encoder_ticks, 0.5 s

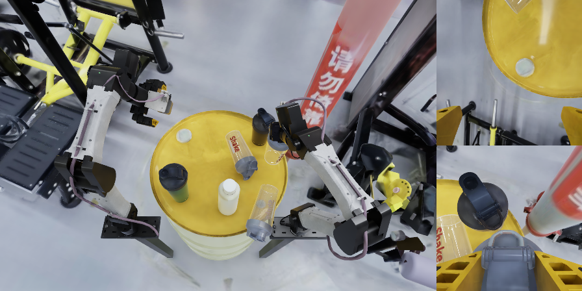R joints 22 64 61 -49 17 18, 295 -241 228, 66 -5 -75, -4 -100 3, 42. L joints -10 96 112 -84 22 95, 336 185 302, 28 -43 -86, -88 25 -41, 93. Camera -199 -17 986, 49 0 -87, 0 -100 0
2299,2781,2746,1494,2246,2252,42,1929,3139,3318,1096,2298,3131,93

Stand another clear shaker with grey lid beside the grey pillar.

2277,2792,2675,1573,2209,2234,37,1929,3139,3318,1096,2298,3131,94
